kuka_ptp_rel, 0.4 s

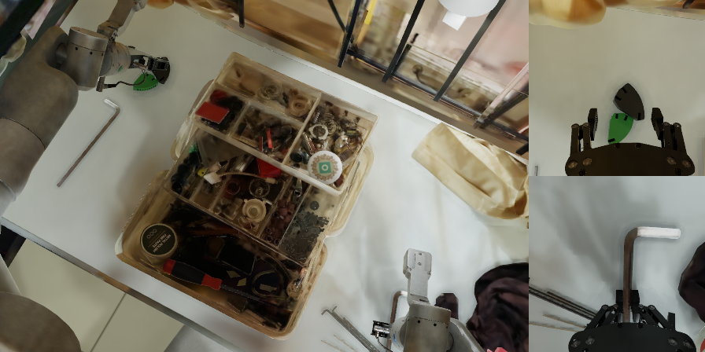R joints 43 29 -88 -82 106 45 -49, 332 -113 10, 6 3 -100, 41 -91 0, 9. L joints -14 51 16 -60 -55 44 0, 471 570 95, 50 13 -86, 26 -97 0, 63. Camera 157 48 1135, 24 17 -96, 60 -80 0

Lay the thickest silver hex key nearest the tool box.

R: PTP_REL {A1 1.98, A2 5.46, A3 2.91, A4 -8.70, A5 6.05, A6 1.63, A7 -2.29}
R: GRIP(0.0)
L: PTP_REL {A1 22.83, A2 9.35, A3 -17.01, A4 -14.97, A5 -15.15, A6 -1.51, A7 -7.59}
L: GRIP(31.8)
